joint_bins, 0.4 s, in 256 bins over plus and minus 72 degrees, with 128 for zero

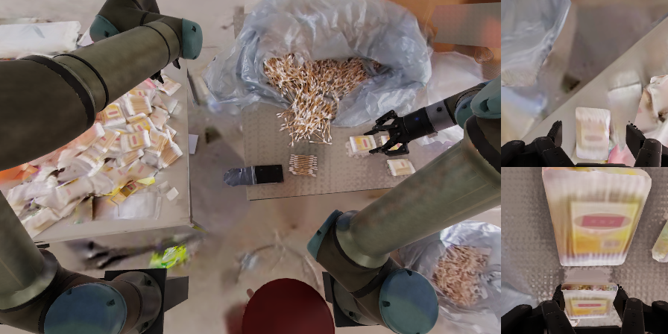R joints 42 -70 117 -105 -66 -146, 424 -404 19, -3 64 -77, -100 -4 0, 56. L joints 73 -59 89 -121 -90 -69, 669 232 73, 0 -1 -100, -79 61 0, 71. Camera 79 5 762, 35 -3 -94, -4 -100 2

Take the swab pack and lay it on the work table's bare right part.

128 128 128 128 128 128 46 128 129 127 128 128 128 209
